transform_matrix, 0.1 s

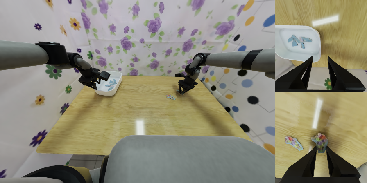R 470 -268 33, 0 -1 -100, 32 -95 1, 29. L 428 315 121, 15 -2 -99, -98 16 -15, 45. Base. Camera 71 64 436, 70 0 -71, 1 -100 1
right matrix: 0.947 0.322 0.003 0.470 0.322 -0.947 -0.009 -0.268 0.000 0.010 -1.000 0.033; gripper: 0.029
left matrix: -0.157 -0.976 0.148 0.428 -0.988 0.155 -0.024 0.315 0.001 -0.150 -0.989 0.121; gripper: 0.045
base: 0.000 0.000 0.000

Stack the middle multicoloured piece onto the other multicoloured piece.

right matrix: 0.865 0.503 0.003 0.455 0.503 -0.865 -0.007 -0.237 -0.001 0.007 -1.000 0.043; gripper: 0.000
left matrix: -0.156 -0.976 0.148 0.428 -0.988 0.155 -0.024 0.315 0.000 -0.150 -0.989 0.121; gripper: 0.046
